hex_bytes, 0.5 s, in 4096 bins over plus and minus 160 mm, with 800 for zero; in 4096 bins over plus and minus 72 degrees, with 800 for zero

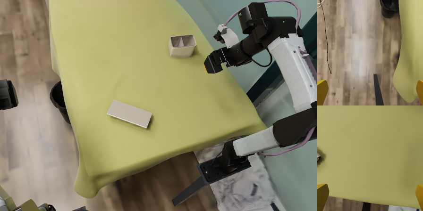R 312 514 545, -21 92 33, 87 3 49, 94. L -315 485 282, -18 90 39, 92 1 40, 94. Camera 780, 16 82 55, 98 -19 0

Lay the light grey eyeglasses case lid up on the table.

79F5B69C784F78A73C000800800800800800800000
